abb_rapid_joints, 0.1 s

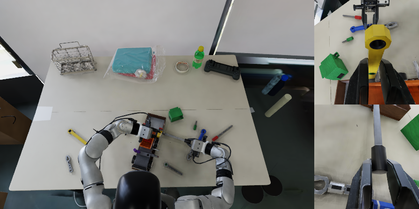R joints -16 -55 11 30 16 -27 58, 303 -210 37, 50 70 -52, 86 -31 40, 18. L joints -93 37 -114 34 -68 -39 -43, 316 -55 119, -7 -89 -46, -86 29 -42, 14. Camera -5 -37 995, 48 -2 -88, -3 -100 1
T_ROB_R: MoveAbsJ [-16.3,-54.8,11.3,29.5,16.3,-27.3,58.2], vmax, fine, tool0;
T_ROB_R: g_MoveTo 17.8;
T_ROB_L: MoveAbsJ [-92.6,37.1,-113.6,33.5,-67.6,-38.6,-42.9], vmax, fine, tool0;
T_ROB_L: g_MoveTo 13.9;

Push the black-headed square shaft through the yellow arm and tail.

T_ROB_R: MoveAbsJ [-16.9,-53.8,11.9,28.5,16.1,-27.5,57.9], vmax, fine, tool0;
T_ROB_R: g_MoveTo 0.0;
T_ROB_L: MoveAbsJ [-92.3,36.8,-113.3,33.9,-67.7,-39.1,-43.4], vmax, fine, tool0;
T_ROB_L: g_MoveTo 0.0;
